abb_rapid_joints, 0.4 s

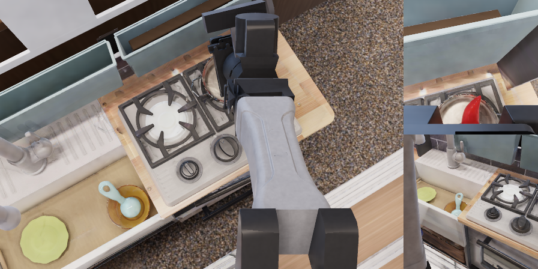R joints -30 101 61 -11 -9 -11, 369 -190 48, 61 -17 -77, -27 -96 1, 22. Camera 150 -1 767, 21 -12 -97, -50 -87 0
MoveAbsJ [-29.6,101.2,60.7,-11.0,-8.6,-11.4], vmax, fine, tool0;
g_MoveTo 21.7;

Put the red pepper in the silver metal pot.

MoveAbsJ [-29.4,100.6,59.9,-9.7,-9.3,-10.6], vmax, fine, tool0;
g_MoveTo 10.2;
